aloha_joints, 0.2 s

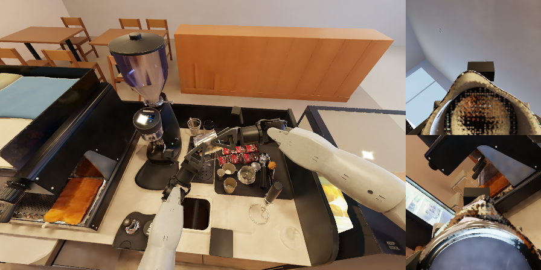R joints -41 -45 56 100 -85 -39 36, 524 22 381, -8 99 -15, 72 -5 -70, 77. L joints -11 2 -7 -105 71 18 44, 515 61 367, 59 -51 62, -71 5 70, 69. Torso joints -41. Base. Camera 157 62 822, 67 0 -75, 0 -100 0
[-0.187, 0.031, -0.121, -1.825, 1.231, 0.309, 0.773, 0.76, -0.722, -0.782, 0.977, 1.749, -1.490, -0.676, 0.632, 0.85, -0.041, 0.000, 0.000, 0.000]

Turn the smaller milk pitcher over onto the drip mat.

[-0.187, 0.038, -0.114, -1.821, 1.231, 0.317, 0.783, 0.63, -0.722, -0.789, 0.975, 1.749, -1.480, -0.676, 0.669, 1.00, -0.041, 0.000, 0.000, 0.000]
